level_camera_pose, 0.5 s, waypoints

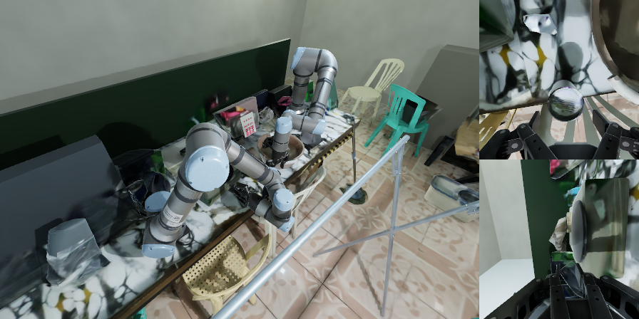R -30 790 686, -76 0 65, 0 100 0, 28. L 205 836 844, 0 100 0, 83 0 56, 87. Camera 1720, 0 67 75, 100 -1 0
R493698421424500565500600500028 L551709461500600500583500556087

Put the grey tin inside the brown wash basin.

R493698421424500565500600500029 L551714463500600500583500556088
